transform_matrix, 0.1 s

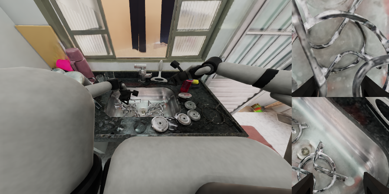R 547 -119 148, 46 54 -71, 76 -66 -1, 53. L 512 203 -35, -7 -15 -99, -99 11 5, 44. Base. Camera 64 58 488, 69 -1 -72, 0 -100 1
right matrix: 0.470 0.756 0.457 0.547 0.533 -0.655 0.535 -0.119 0.704 -0.008 -0.710 0.148; gripper: 0.053
left matrix: -0.099 -0.993 -0.066 0.512 -0.982 0.108 -0.155 0.203 0.161 0.049 -0.986 -0.035; gripper: 0.044
base: 0.000 0.000 0.000

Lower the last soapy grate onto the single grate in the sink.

right matrix: 0.470 0.755 0.456 0.547 0.534 -0.655 0.534 -0.119 0.702 -0.008 -0.712 0.147
left matrix: -0.094 -0.992 -0.086 0.509 -0.982 0.107 -0.158 0.201 0.166 0.070 -0.984 -0.059; gripper: 0.000
